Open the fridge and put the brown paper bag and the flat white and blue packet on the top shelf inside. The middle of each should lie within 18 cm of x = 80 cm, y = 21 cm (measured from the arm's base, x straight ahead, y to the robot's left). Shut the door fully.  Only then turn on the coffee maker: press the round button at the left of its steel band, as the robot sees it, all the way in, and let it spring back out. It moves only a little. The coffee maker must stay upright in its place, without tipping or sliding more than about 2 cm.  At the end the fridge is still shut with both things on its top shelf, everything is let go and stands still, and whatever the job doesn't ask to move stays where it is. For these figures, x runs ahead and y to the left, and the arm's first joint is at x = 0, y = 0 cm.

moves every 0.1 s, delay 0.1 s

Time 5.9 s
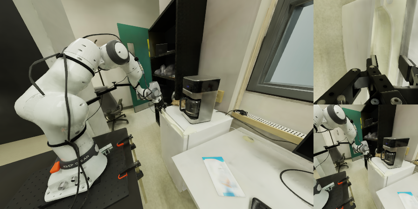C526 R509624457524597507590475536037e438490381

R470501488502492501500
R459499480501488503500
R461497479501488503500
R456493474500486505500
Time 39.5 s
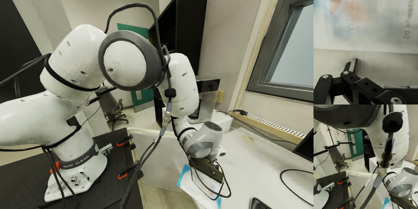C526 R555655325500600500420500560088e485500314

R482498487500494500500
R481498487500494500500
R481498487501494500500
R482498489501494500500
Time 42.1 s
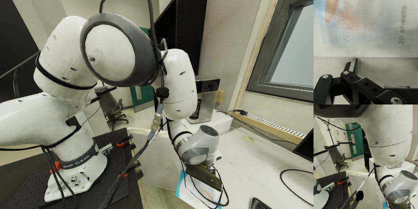C526 R547654320499600501415499552088e483495311

R496444512493506508500
R491428518489510513500
R482423520485512510500
R475425519483512505500
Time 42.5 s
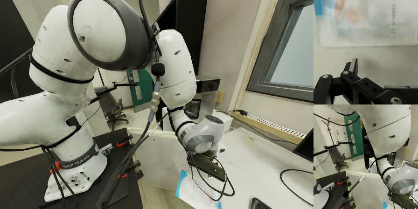C526 R547638323491599494417496556088e477486315

R462435509481511496489
R451443498480509490489
R442448490479508485485
R441448489480507482493
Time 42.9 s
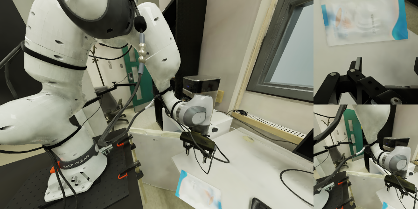C526 R539621325496596474422513561076e465471326

R443452491482507480487
R446457494483506478493
R457482494486505477494
R466505492487505476500
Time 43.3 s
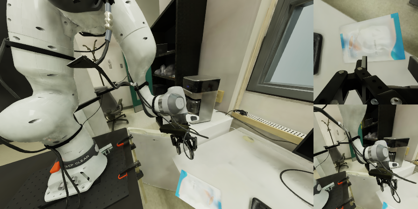C526 R526611322512589456428538558062e452462332

R478527490490505478500
R490540489491504479500
R499547490492503481500
R506538493494503486500
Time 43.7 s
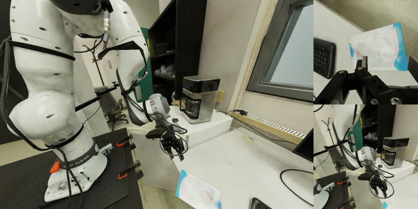C526 R516616319529580447439558554062e449462338

R510539494494502486500
R514540494493501484500
R515542492492501482500
R514535493493501485500
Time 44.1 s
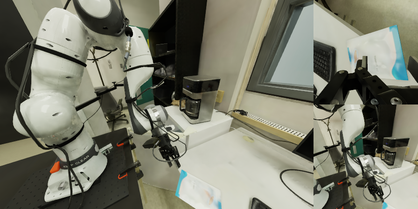C526 R514629317537572441449569551062e456473350

R514533496493500486500
R514529498494499487500
R514525499495499487500
R513522499495499488500
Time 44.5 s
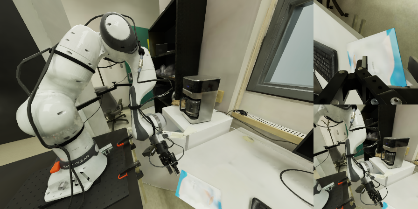C526 R513637315543566438455575548062e460482358

R513519500496499489500
R513516501496499491500
R513513501497499492500
R512512501497499492500
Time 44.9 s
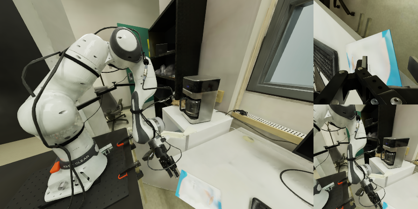C526 R513642314547560435460580545062e462490364

R512511501497499492500
R511511501497499492500
R511508502498499493500
R511506502498499494500
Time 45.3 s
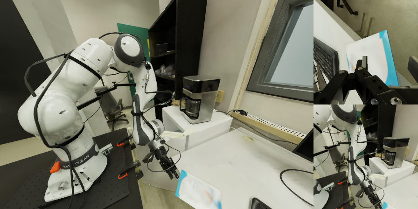C526 R514645313548558434462581544062e463493365

R511503503499499495500
R511501503499499495500
R510500503499499495500
R510500503499499495500
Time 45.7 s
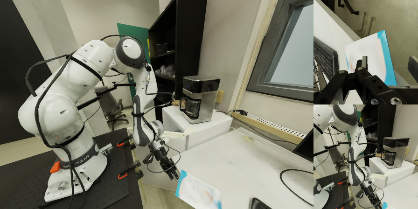C526 R514646313549557434464582544062e463495367

R508501502499499496500
R505501502
R503501500
hold
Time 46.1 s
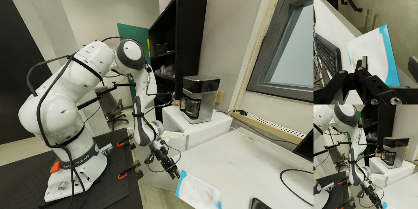C526 R516646314552555434466584543062e463496368

hold
R500499498
R500498499
R500498499
R500498499
R500498499
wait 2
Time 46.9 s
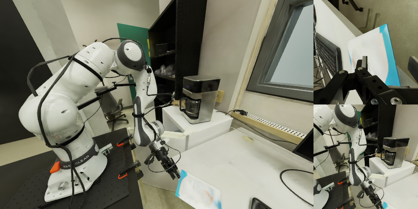C526 R516646314552554434467584542062e463497368

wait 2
R503503496498499499500
R507507492496499497500
R510511487494499495500
R512515485492498494500
R513519485492498493500
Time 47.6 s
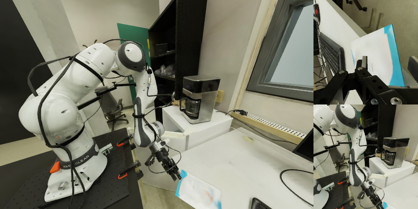C526 R518646311554549432469587538062e463500369

R512519488493498494500
R510518491494498494500
R507514495496499496500
R505512497496499496500
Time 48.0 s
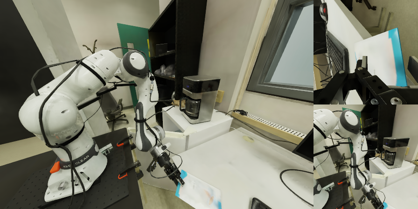C526 R521649307557543430472590533062e465507371

R505511497496499496500
R505511496496499496500
R504511495496500496500
R503511496496500496500
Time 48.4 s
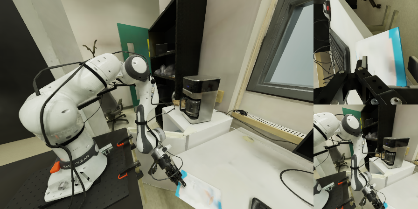C526 R523651306559539430474592530062e465511372

R501510497497500497460
R499508499498501497460
R498507500499501498460
R497505501499501498460
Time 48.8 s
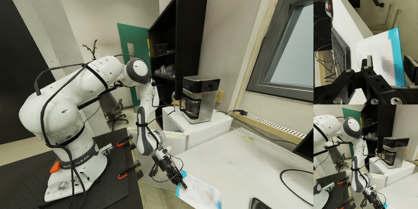C526 R524652305561538430475593528039e466514373

R497505500499501498461
R497504500499501499470
R497505501499501500478
R496507501501501501480
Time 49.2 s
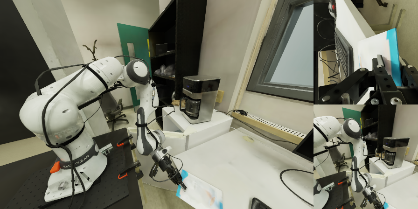C526 R525651305561534429478594526020e465515373

R496507501501501502481
R496507501501501502481
R496507501
R496506501
R496506501
R496506501
R496506501
R496506501
R496506501
R496506501
R496506501
R496506501
R496506501
R496506501
R496506501
R496506501
R496506501
R496506501
R496506501
R500495502502499503490
R503483504502498503490
R507472506502497503490
R510460507503496503490
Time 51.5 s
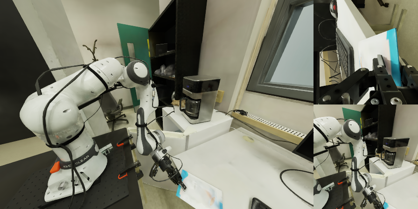C526 R525651305561534429478594526019e465515374

R512447510501494502490
R511438512500493501490
R506429516497492499484
R501424520495491498488
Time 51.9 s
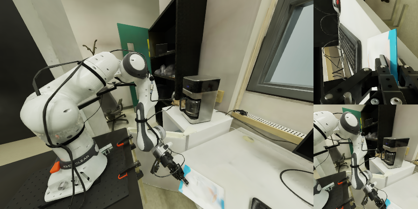C526 R528640308564535432477594526009e461504373

R498419523493490496491
R496415523492489494494
R497431514493491495495
R497449505495494496495
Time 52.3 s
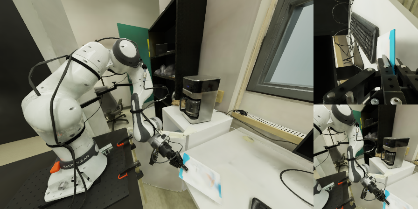C526 R528624316571529436479596520006e455493373

R498464498497497498495
R501473494497498498495
R504476494497498498495
R504476495497498498495
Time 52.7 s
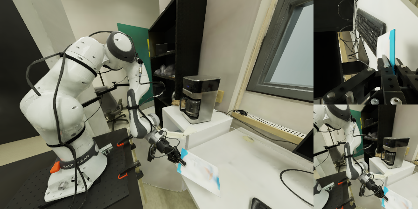C526 R527621316572528436479596519006e451488372

R503479497498498499495
R501485499
R500491501
R499496502
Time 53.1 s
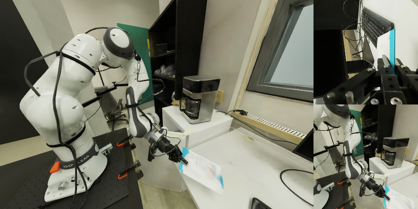C526 R528616315573526437480596517006e450485371

hold
R501502501
R501503500
R502503499
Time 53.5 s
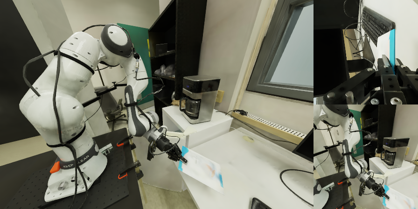C526 R528615315573526437480596517006e449484370

R502503499
R502503499
R502503499
R502503499
R502503499
R502503499
R502502500
R501502500
hold
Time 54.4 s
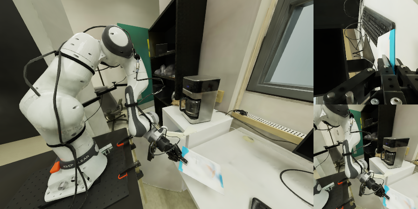C526 R528615315573526437480597516006e450485371

hold
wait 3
R494487519500499501495
R488475539499497501495
R482463557498495502495
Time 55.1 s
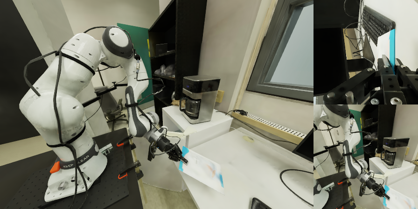C526 R528615316574526438480597516006e449484371

R477454569497493504495
R472449571497493505495
R470447567497494505495
R469447563496494505495
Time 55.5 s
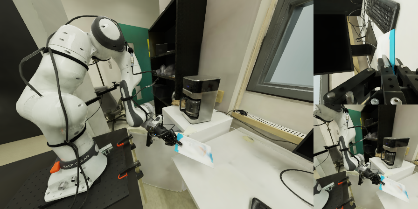C526 R525604339578525443478597512006e438474368

R470448561496494506495
R470457553497494507495
R470466546498493507495
R470473539498493507495
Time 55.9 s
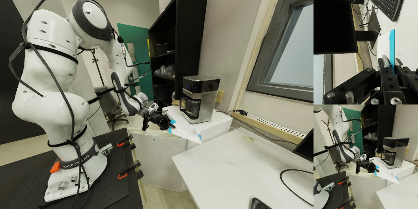C526 R520593356581527447474596509006e430466362

R467482535499492508495
R463490535499491510495
R460495535500489511495
R467497525500492509495
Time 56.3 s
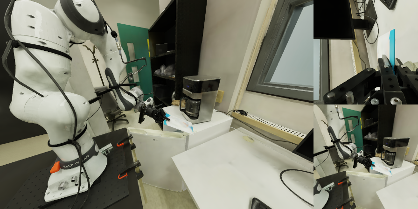C526 R512589370583532455467594506006e426461357

R467500525501491510495
R466502526501490511495
R462504531501489513495
R467501525501491511495
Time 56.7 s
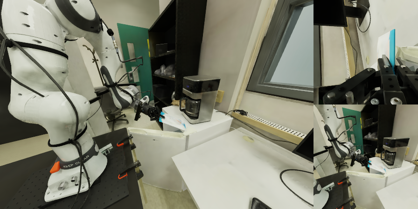C526 R506590377584538462460592504006e423459355

R465501527501490511495
R464502529501489511495
R460504532501488512495
R466502525501490510495
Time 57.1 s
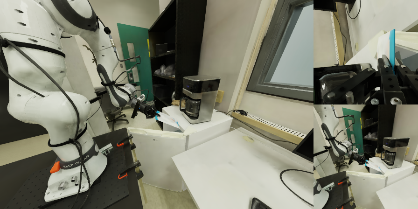C526 R498592387584546471452588502006e421458353

R467504526501491510495
R468506529500491511495
R467508532500490511495
R476515536499492509495
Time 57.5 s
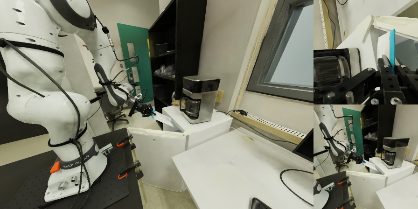C526 R489595396581555480444583498006e419457352

R486522538499494507495
R494528536498497506495
R502536535496499505495
R507542534495501504495
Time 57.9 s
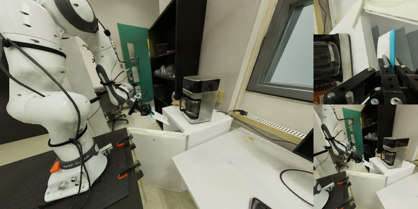C526 R488599406579559483440580496005e420461357

R510546535495501504495
R508539529496501503495
R510539529496501503495
R511540529496501502495
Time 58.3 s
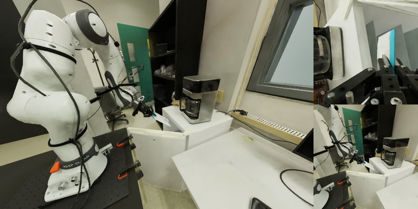C526 R492609413579558480440580495005e423469369

R513541532496502502495
R509534526496501502495
R512535526497501497495
R515535526497500493495
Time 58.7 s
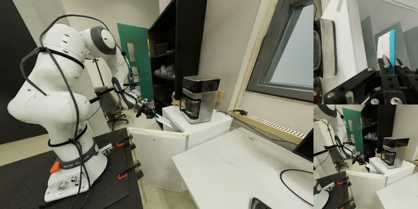C526 R496617419578558478440580495005e425478377

R518536527498500490495
R521538529499500486495
R522538530500499483495
R522535530500498482495
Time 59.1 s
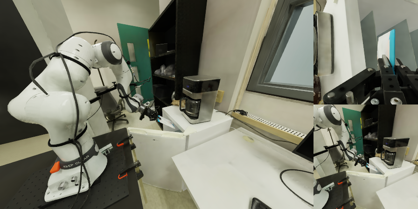C526 R503627425583549475448585494005e427492385

R516527525500497486495
R515522523500497487495
R514516521500497488495
R513513520501497489495
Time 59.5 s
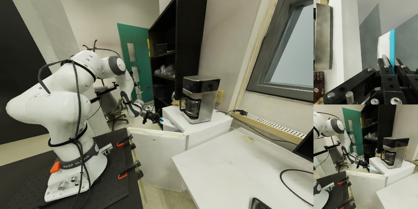C526 R507634429588539475458590493005e426504391

R511512519501497490495
R508511516500497491495
R506509515500497492495
R505508514500497493495
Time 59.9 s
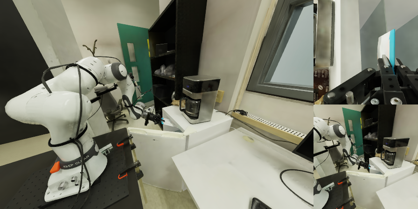C526 R511638432591532475465594493005e426513394

R505507513500497493495
R505507512500497494495
R503506511500497494495
R501504510500497495495
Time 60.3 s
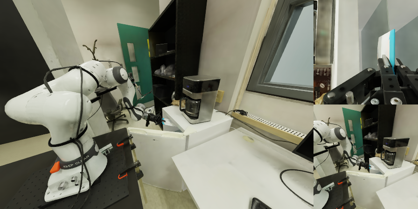C526 R513639433593529475469595493005e425517395

R499502509500498496495
R498500508500498497495
R498499507500498498495
R497499506500498498495
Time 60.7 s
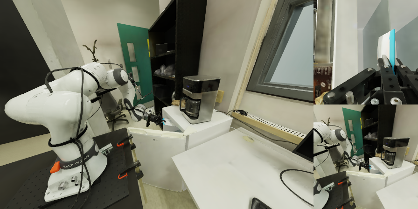C526 R514640435593527476471595493005e425520395

R497500504
R498500503
hold
hold
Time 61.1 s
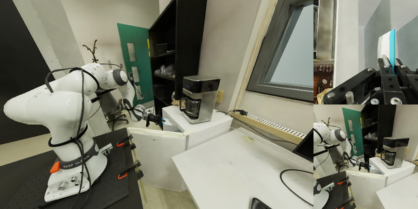C526 R513640436594525477472596492005e424521396

hold
hold
hold
hold
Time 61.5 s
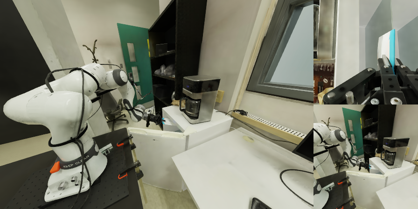C526 R513640436594525478473596492005e424522396

hold
R510510506501499496495
R519519512502498492495
R524524515502497490495
R531530517503495492495
R536532519504492495495
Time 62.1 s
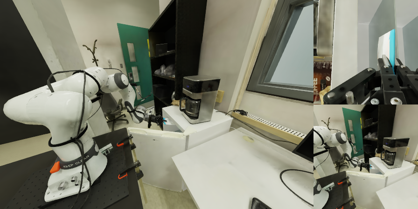C526 R517643438596519480479598493005e424528396

R533526517504493497495
R536526518506491501495
R537526520507490503495
R533523518506491504495
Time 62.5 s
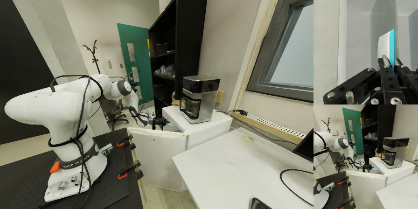C526 R528650443598516491484599496005e428540394

R531521515505493503495
R527520513504494503495
R521518512503494503495
R518517510502495502495
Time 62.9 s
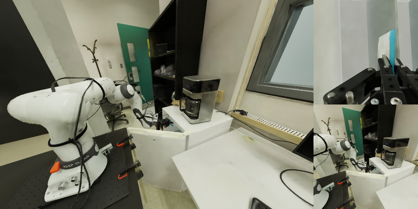C526 R537654446599517498483599499005e433546392

R515517508501496503495e518517490
R513518507501497503495e519516490
R510517505501498504495
R506519502501500505514
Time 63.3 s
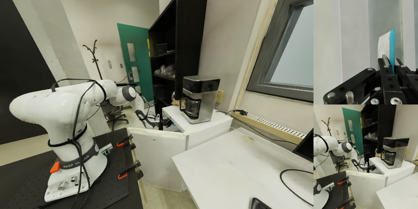C526 R541655448599515502485599499005e435549391

R501522500501500506513
R498522500500500506513
R498521500500500506527
R499519501500500505518
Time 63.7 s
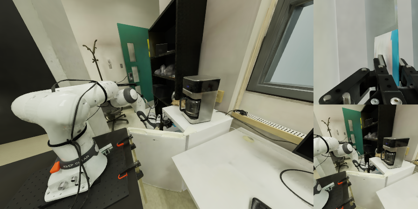C526 R542658448599517502483599499018e437551389

R500516501500501505517
R501513501499501504508
R501511501499501504500e511504494
R501509500499501504500e511502495
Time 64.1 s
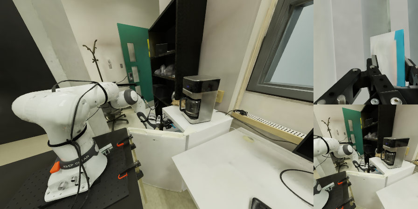C526 R541661449598518503482598500036e438553388

R502507499499501503500
R502505498498501503500
R501503499
R499502500
